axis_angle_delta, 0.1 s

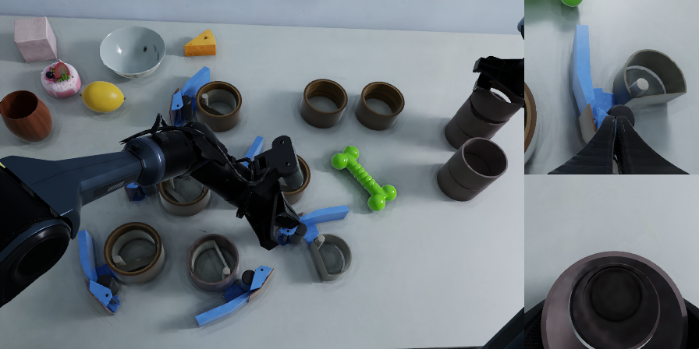R 479 -484 141, 38 -13 -92, -35 -93 -2, 82. L 260 -101 67, -16 -71 -69, -95 -8 30, 2. Camera 8 5 704, 46 -8 -88, -2 -100 9

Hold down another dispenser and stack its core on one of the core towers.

right position: 0.1 0.1 -0.7; rotation: 0.85 0.11 -0.51 0.2; gripper: 7.1
left position: -0.3 0.2 -1.0; rotation: 0.94 0.34 0.06 1.6; gripper: 0.2
